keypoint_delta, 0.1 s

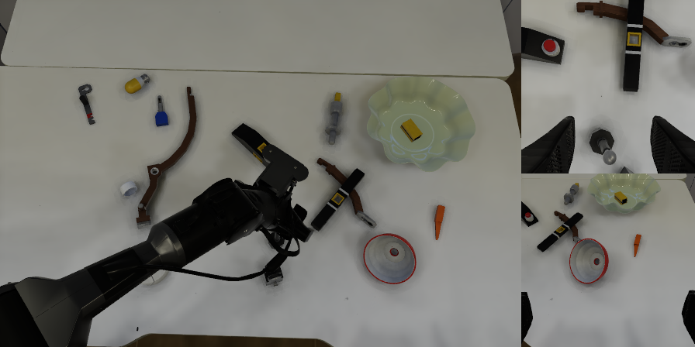R 281 627 -26, -1 51 86, 100 2 1, 100. L 42 715 228, 37 88 29, 78 -12 -61, 49. Camera 863, 0 93 38, 100 0 0

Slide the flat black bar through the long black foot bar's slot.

L531531510498500502507498500
